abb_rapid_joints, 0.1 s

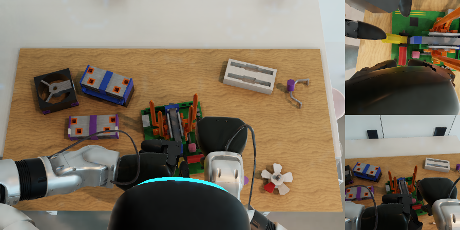R joints -16 -14 52 -18 -89 57 49, 254 -32 73, -5 26 -96, 96 29 3, 16, tips -30 73 134, -27 95 125, -56 40 57. L joints -45 62 -86 -20 98 8 36, 223 22 109, 66 -39 -64, -51 -86 1, 27, tips 2 65 132, 5 100 134, 43 42 57. Camera 0 0 859, 38 4 -92, 9 -100 -1
T_ROB_R: MoveAbsJ [-15.6,-13.9,52.3,-17.6,-88.6,57.2,49.3], vmax, fine, tool0;
T_ROB_R: g_MoveTo 15.8;
T_ROB_R: Set_thumb [-29.8,72.7,133.6];
T_ROB_R: Set_index [-27.5,95.0,125.4];
T_ROB_R: Set_middle [-56.3,40.4,56.8];
T_ROB_L: MoveAbsJ [-45.4,62.4,-86.2,-20.2,98.5,7.9,35.6], vmax, fine, tool0;
T_ROB_L: g_MoveTo 27.2;
T_ROB_L: Set_thumb [2.0,65.2,131.5];
T_ROB_L: Set_index [4.7,99.7,134.2];
T_ROB_L: Set_middle [43.5,42.1,57.1];

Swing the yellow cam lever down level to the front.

T_ROB_R: MoveAbsJ [-16.4,-14.3,52.3,-18.5,-90.0,57.4,51.8], vmax, fine, tool0;
T_ROB_R: g_MoveTo 22.4;
T_ROB_R: Set_thumb [-29.7,73.5,133.4];
T_ROB_R: Set_index [-27.3,94.3,125.1];
T_ROB_L: MoveAbsJ [-45.4,62.3,-86.3,-19.9,98.6,7.9,35.8], vmax, fine, tool0;
T_ROB_L: g_MoveTo 33.3;
T_ROB_L: Set_thumb [1.7,65.9,131.4];
T_ROB_L: Set_index [4.5,98.9,134.0];
